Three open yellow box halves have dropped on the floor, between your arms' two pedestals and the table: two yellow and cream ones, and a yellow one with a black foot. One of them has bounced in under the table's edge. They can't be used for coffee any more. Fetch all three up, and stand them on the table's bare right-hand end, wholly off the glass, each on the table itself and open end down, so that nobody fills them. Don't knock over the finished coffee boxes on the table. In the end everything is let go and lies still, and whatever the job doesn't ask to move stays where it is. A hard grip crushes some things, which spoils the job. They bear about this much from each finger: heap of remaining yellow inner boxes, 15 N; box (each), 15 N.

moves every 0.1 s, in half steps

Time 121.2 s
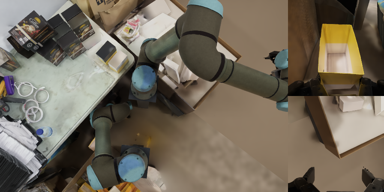C580 R660745335492593536459464584087 L402942233447556437421494561058

L461450469476534521500
L471450485477538519500
L478454502479538516500
L492462532482538512500
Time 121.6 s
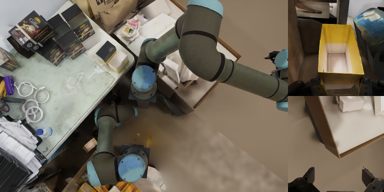C580 R660745335492593536459464584087 L397934231429542444436494577058

L500466551483538509500
L517472576487542505500
L531476588487544505500
L550484590486546501500
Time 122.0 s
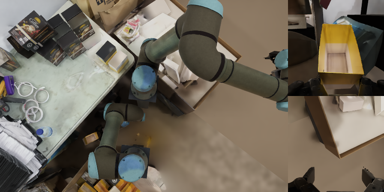C580 R660745335492593536459464584087 L400928245413533464462501592058

L559490586484548501500
L555496553480546500500
L546498528476542503500
L534492510475540507500
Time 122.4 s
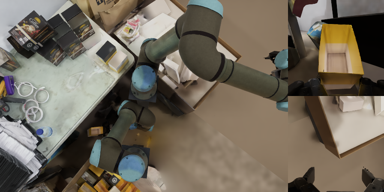C580 R660745335492593536459464584087 L410927255405529486490513599058

L531486512475542509500
L536476530477540508500
L546468548479538508500
L554458557485532507500
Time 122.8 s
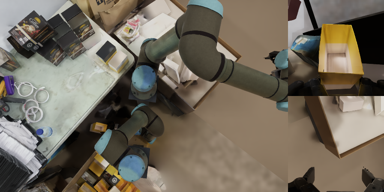C580 R660745335492593536459464584087 L417923261403523507513527595058

L558454556487528509500
L560442547489518508500
L563432543489512508500
L568408534491504508500
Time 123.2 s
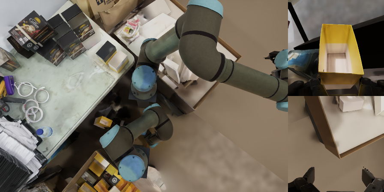C580 R660745335492593536459464584087 L428911270403519517523535591058

L573394531491502508500
L572380523492498510500
L569378517491496508500
L563376512493492507500
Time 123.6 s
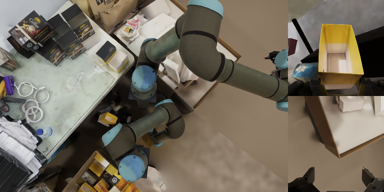C580 R660745335492593536459464584087 L440890274402514515519541589058

L563378512497490505500
L554376508497488505500
L547372503496488503500
L533366492495488505500
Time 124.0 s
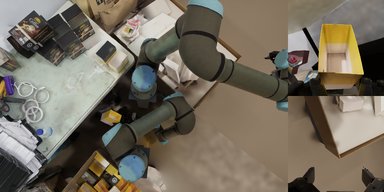C580 R660745335492593536459464584087 L450867275401512507512544589058

L526364487495488507500
L515362481495486507500
L508362480495486507500
L501360475494486509500
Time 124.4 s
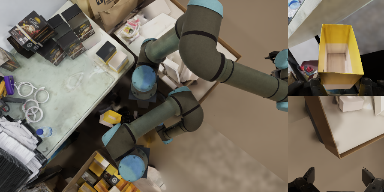C580 R660745335492593536459464584087 L452844272400508500503547588058

L499360476494488509500
L495360474494488509500
L493360477493488507500
L488362480493490507500
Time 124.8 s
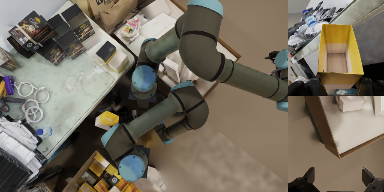C580 R660745335492593536459464584087 L451815267400501491493551586058

L487362484493492507500
L480362494491498506500
L478362502491502504500
L470368526489512498500
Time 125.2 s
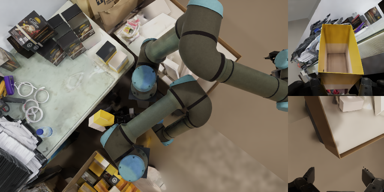C580 R660745335492593536459464584087 L448793266401497490490555583058

L464374544491518494500
L452396558495524487500
L444414560501524484500
L446444545507520484500
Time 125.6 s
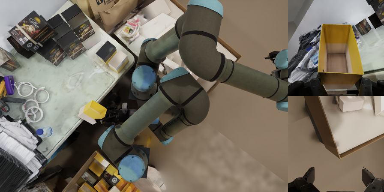C580 R660745335492593536459464584087 L438771276400505505507557582058

L452462528508512488500
L473486509505506493500
L491494504
hold
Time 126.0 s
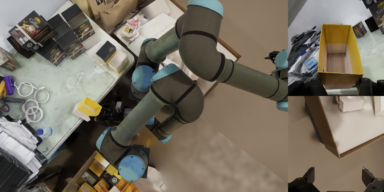C580 R660745335492593536459464584087 L434768279401509509513555583058

hold
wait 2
L468492502511502494500
L436486504520504488500
L397484506544504483500
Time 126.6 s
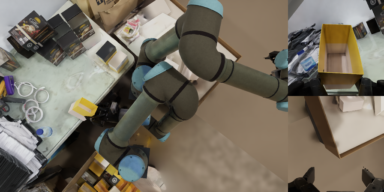C580 R660745335492593536459464584087 L426767279402513512516546587058

L385488508560504482500
L389470517577510489500
L405450526582516501500
L430416528585520516500
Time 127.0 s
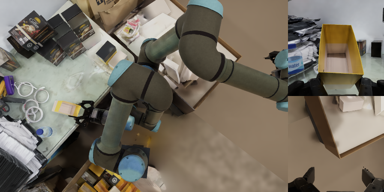C580 R660745335492593536459464584087 L409762282403511523524507597058

L441394524582520525500
L454378495582516535500
L457366466585506541500
L463382426579498538500
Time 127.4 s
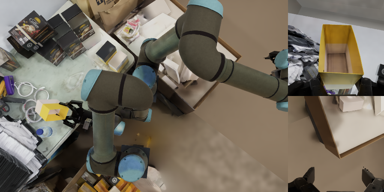C580 R660745335492593536459464584087 L399738281408473528537459583058

L468398408574492535500
L476418388570486533500
L485432383568482534500
L498450384564482535500
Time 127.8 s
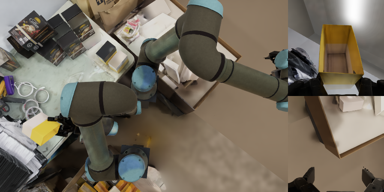C580 R660745335492593536459464584087 L395724261416446502543435562058

L505460391564482535500
L515476408560484535500
L521484419560484535500
L529496437560484537500
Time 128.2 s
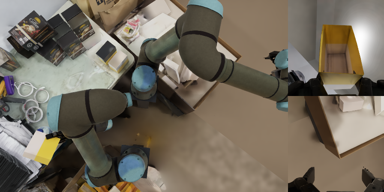C580 R660745335492593536459464584087 L398719244431434470554425540058

L534504446562484537500
L538518466564484538500
L540524476564484538500
L540538496567484540500
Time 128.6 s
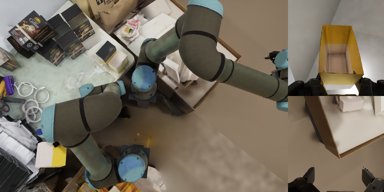C580 R660745335492593536459464584087 L404722238449438441567428518058

L540546507566484538500
L539560533573484539500
L538564550575484539500
L533572577579484538500
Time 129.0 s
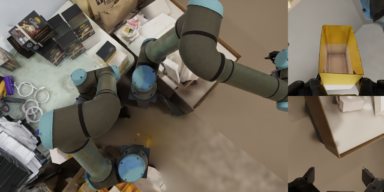C580 R660745335492593536459464584087 L411734244472466410584447494058

L530576594580484535500
L526572615579484532500
L524564624577484528500
L519552631570486523500
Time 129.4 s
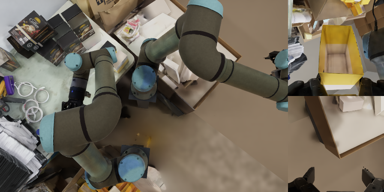C580 R660745335492593536459464584087 L416746265484510402594471482058

L516544633567486522500
L514536638562488516500
L512532638560488515500
L512532634555488510500
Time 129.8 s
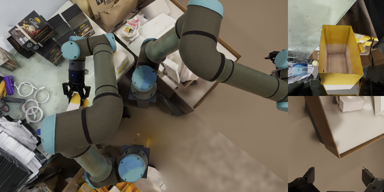C580 R660745335492593536459464584087 L419753290489547412598489482058

L512532628551488509500
L511534598538492505500
L507538570525494505500
L502540530511498502500
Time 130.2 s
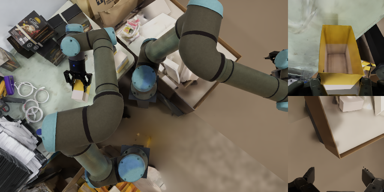C580 R660745335492593536459464584087 L420760307491565425599497485058

L503538514
L502536500
L500536500
L500522500
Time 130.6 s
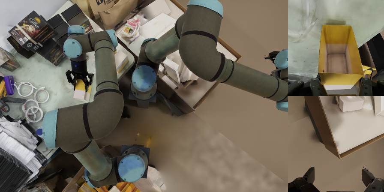C580 R660745335492593536459464584087 L420766308490566425599497485058

L500510498
hold
hold
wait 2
L500502500500500500525
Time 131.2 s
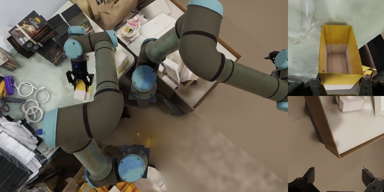C580 R660745335492593536459464584087 L420766308490566425599497485058

L500502500500500500525
L500502500500500500525
L500502500500500500512
hold
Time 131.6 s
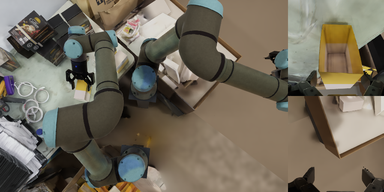C580 R660745335492593536459464584087 L420766308490566425599497485083

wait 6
L500500498514500497500
L500500498530498496500
L502496498551498492500
L502496498562498492500
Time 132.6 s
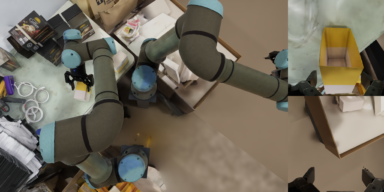C580 R660745335492593536459464584087 L420767308493580441599497485083

L501496496571500490500
L499496496573498490500
L500496498573500488500
L500496498571500488500
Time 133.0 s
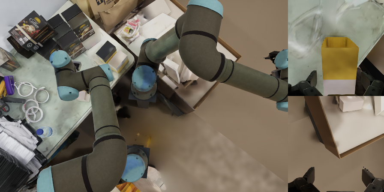C580 R660745335492593536459464584087 L420767307499597478599498485083

L502498498569500491500
L500498498568498491500
L500498500564498492500
L500498498561498490500
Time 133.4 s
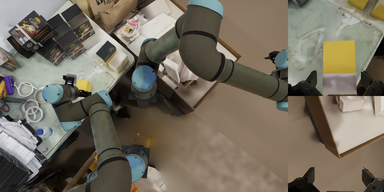C580 R660745335492593536459464584087 L420767307506596526599498484083

L502500498557500491500
L502500498555500491500
L502502498552500494500
L499502496549498492500
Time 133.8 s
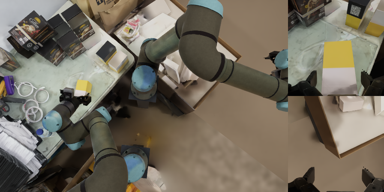C580 R660745335492593536459464584087 L420768306510581558599499484083

L499504496546500493500
L500504498544500494500
L502504498542500494500
L502504498539498492500
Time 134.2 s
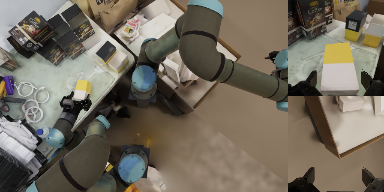C580 R660745335492593536459464584087 L420768306512561578599500485083

L501504496537500493500
L501504496536500495500
L500502498532500496500
L500502500527500495500
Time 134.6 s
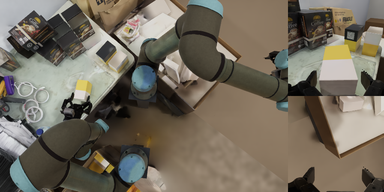C580 R660745335492593536459464584087 L420769305514542590599500485083

L498500500520500496500
L500500498514500497500
L500500500506500499500
hold
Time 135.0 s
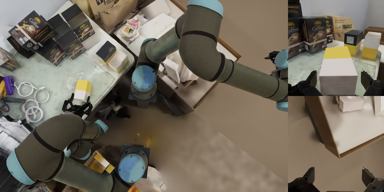C580 R660745335492593536459464584087 L420769305515535593599499485083

hold
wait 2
L496498503502500500494
L494498501502500500494
L494500501500500500475
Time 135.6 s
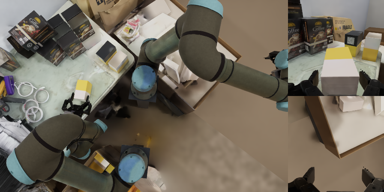C580 R660745335492593536459464584087 L420769305515534593599499485077

L498500500500500500480
L500498500500500502481
hold
hold
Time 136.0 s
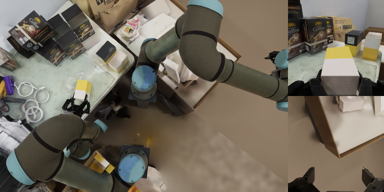C580 R660745335492593536459464584087 L419769305515534593599500485058

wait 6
L500496500
L500492500
L500490500
L500490500
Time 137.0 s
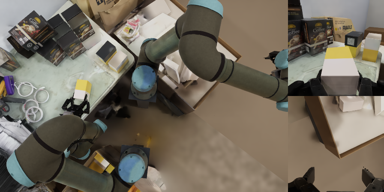C580 R660745335492593536459464584087 L420768305514534593599500485058

L500494500
hold
hold
hold
L498478509500500502500
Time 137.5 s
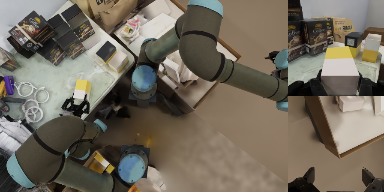C580 R660745335492593536459464584087 L419767305514534593599500485058

L497456515501502506500
L497430545505510517500
L498424572507516527500
L505420599507522535500
